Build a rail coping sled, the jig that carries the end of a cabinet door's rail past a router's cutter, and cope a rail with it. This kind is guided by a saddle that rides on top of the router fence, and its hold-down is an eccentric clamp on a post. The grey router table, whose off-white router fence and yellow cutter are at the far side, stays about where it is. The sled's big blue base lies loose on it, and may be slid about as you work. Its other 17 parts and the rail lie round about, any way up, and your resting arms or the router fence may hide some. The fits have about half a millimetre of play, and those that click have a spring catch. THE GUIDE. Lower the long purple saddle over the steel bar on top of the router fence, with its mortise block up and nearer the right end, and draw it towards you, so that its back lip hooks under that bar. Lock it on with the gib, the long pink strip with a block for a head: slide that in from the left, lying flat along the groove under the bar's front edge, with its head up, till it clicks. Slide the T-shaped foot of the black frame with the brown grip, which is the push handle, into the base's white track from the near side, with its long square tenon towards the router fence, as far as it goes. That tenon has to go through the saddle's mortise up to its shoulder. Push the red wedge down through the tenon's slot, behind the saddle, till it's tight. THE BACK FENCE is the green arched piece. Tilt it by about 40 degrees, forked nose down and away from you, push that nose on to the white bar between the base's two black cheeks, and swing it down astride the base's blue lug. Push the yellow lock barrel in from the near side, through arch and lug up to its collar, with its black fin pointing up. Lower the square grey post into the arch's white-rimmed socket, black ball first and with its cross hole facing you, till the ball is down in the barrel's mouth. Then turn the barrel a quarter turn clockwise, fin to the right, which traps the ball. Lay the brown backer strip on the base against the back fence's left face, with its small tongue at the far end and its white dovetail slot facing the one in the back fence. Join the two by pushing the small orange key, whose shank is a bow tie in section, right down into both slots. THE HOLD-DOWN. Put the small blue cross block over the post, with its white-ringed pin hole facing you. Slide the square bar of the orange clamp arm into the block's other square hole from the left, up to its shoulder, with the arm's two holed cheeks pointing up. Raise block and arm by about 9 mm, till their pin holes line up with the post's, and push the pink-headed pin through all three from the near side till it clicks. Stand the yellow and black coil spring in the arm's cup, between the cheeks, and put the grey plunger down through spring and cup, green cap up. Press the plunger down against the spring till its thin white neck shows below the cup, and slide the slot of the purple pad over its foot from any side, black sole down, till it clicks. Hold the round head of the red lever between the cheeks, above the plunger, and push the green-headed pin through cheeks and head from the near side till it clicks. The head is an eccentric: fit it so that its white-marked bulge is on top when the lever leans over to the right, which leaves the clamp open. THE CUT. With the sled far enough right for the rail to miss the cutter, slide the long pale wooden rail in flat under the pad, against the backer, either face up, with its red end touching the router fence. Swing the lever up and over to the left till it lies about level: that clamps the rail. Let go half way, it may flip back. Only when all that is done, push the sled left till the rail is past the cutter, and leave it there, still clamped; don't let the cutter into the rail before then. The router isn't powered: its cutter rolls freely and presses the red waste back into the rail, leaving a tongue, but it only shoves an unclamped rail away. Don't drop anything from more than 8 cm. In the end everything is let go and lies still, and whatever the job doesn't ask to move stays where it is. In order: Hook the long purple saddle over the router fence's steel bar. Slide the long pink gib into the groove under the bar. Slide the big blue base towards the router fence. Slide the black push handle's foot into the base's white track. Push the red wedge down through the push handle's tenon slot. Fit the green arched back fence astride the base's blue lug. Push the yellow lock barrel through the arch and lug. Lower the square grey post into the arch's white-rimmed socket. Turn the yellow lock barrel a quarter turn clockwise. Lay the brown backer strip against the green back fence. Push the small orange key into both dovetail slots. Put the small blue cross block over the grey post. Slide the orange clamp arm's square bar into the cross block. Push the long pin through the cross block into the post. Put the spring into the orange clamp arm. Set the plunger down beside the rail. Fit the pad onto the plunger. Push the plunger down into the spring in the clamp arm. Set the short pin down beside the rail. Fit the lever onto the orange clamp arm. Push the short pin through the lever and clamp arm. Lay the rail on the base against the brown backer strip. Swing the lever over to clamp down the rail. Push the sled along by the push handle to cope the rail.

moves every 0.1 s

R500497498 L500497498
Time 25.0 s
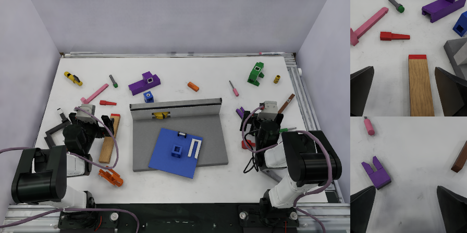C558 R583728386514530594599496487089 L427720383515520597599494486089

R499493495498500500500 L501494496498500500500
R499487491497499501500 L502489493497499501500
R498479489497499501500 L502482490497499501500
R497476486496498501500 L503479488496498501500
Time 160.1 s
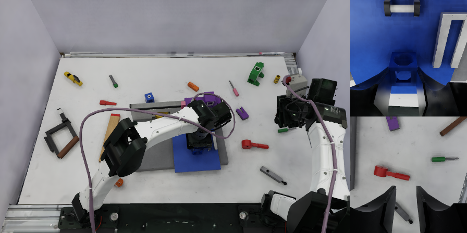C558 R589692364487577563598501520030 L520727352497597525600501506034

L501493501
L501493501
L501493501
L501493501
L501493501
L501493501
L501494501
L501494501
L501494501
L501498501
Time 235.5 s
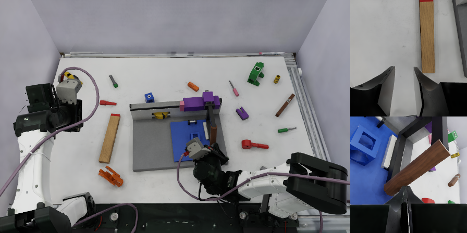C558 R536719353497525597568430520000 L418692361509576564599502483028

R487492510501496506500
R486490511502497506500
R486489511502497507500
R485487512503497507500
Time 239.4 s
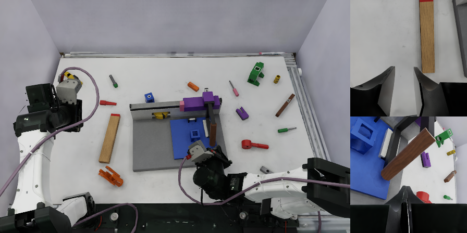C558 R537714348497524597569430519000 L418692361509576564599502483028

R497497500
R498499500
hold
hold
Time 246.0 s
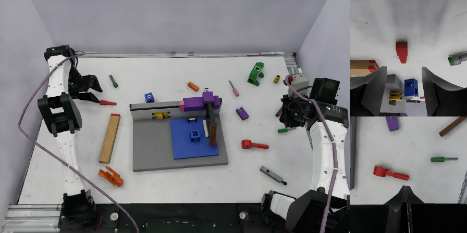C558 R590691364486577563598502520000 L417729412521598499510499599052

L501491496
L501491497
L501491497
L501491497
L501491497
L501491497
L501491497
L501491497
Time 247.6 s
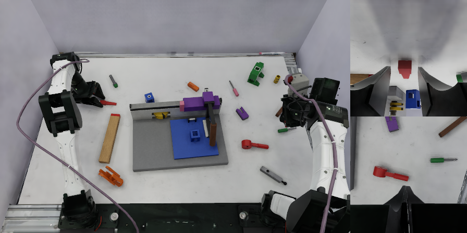C558 R590691364486576563598501520000 L419738411521598496510502599040

L501495501503500502500
L501495502502500502500
L501496500
L501492500
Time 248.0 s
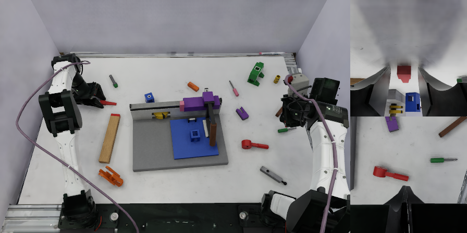C558 R590691364486576563598501520000 L419740411520598496510502599040

L501494499
L502496499
L502496499
L502496499
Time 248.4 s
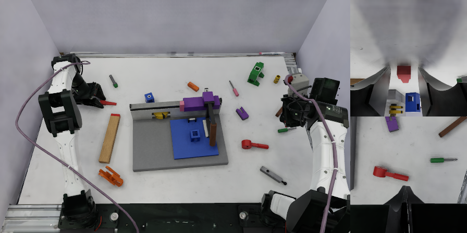C558 R590691364486576563598501520000 L419740411520598497510501599040

L502496499
L502496499
L502496498
L501496498
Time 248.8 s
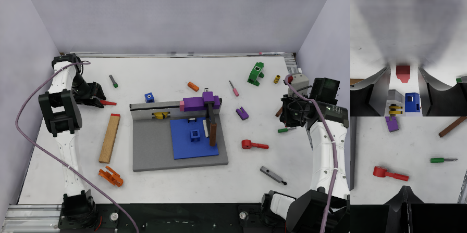C558 R590691364486576563598501520000 L419740411520598497510501599040

L501496498
L501496498
L501496498
L501496498
L501496498
L501496498
L500496498
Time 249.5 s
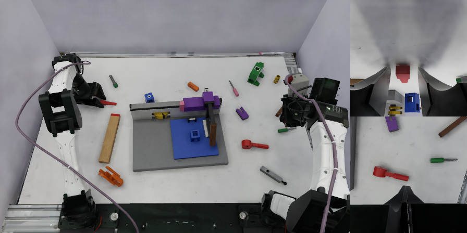C558 R590691364486576563598501520000 L419740411519598498510501600040

L500496498
L500496498
L499496499
L499496499
L499496499
L499496499
L499496499
L499496499
L499497499
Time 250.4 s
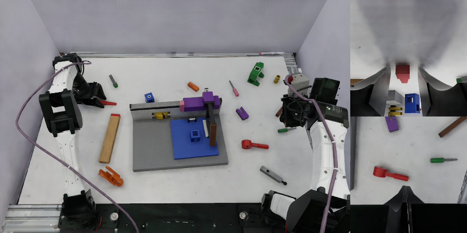C558 R590691364486576563598501520000 L419740411519598497510501599040

L499497499
L500497499
L500497500
L500497500
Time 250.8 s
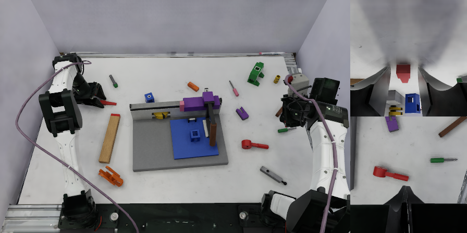C558 R590691364486576563598501520000 L419740411518598497510501599040

L500498500501500499460
L500497500501500499460
L500497500501500499474
L500498501501500500484
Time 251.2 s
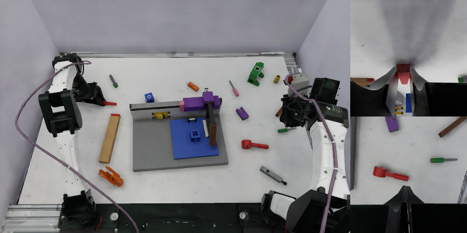C558 R590691364486576563598501520000 L419740410518598497510501599017

L500498502501500500484
L500498502501500500484
L500498502
L500498502
L500498502
L500498502
L500498502
L500498502
L500498502
L500498502
L500498502
L500498502
L500498502
L500498502
L500498502
L500498502
L500498502
L500498502
L500498502
L500498502
L500498502
L500498502
L500498502
L499498502
L499498502
L500498502
L500498502
L499489502
L499480502
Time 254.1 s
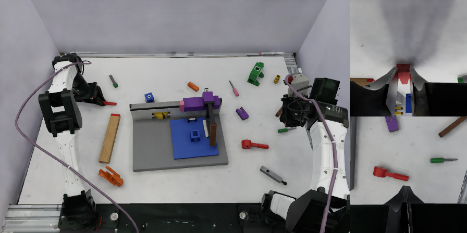C558 R590691364486576563598501520000 L419739411518598498510500599017

L500473501
L500472497
L506481493498503498490
L512488492499506497490
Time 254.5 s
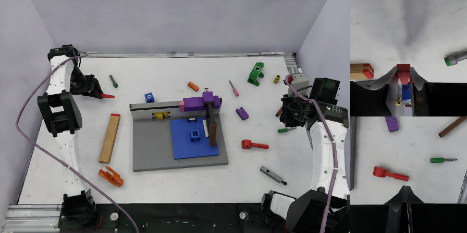C558 R590691364486576563598501520000 L419730414517598503510495599017

L520494493502511496490
L527493496506515495490
L534489501511519494490
L536486507516521494490
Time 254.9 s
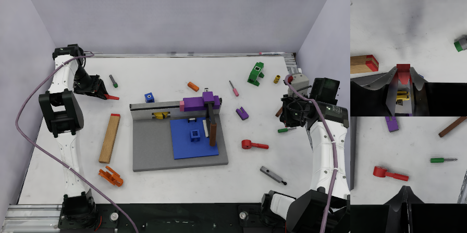C558 R590691364486576563598501520000 L426728412520598504522492597017

L537486510518523494490
L537487510518523493490
L536488511518524493490
L536489510518524493490
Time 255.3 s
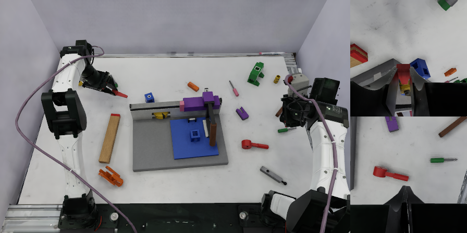C558 R590691364486576563598501520000 L437722414526596515541476588017

L536489509518524494490
L537488508519524494490
L537486508520524494490
L537485508520524494490
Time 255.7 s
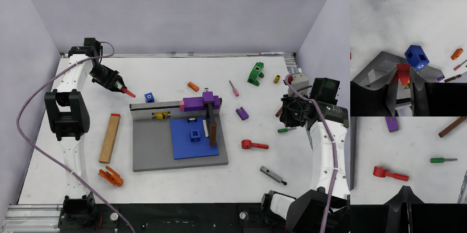C558 R590691364486576563598501520000 L447719415533592522556462573017

L537484508520524494490
L537485508520524494490
L538485506520524494490
L538485505521524494490
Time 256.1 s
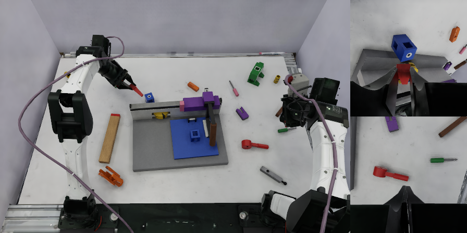C558 R590691364486576563598501520000 L457714416541586529568449553017

L538484505521524494490
L538482506522525494490
L537481506523525495490
L537482505523524495490
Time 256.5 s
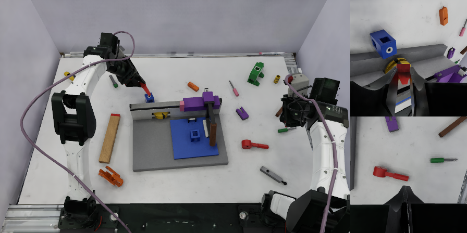C558 R590691364486576563598501520000 L468709416550580534575440529017

L537482503522524495490
L538481503523524494490
L528486504518518495490
L525487503517517495490
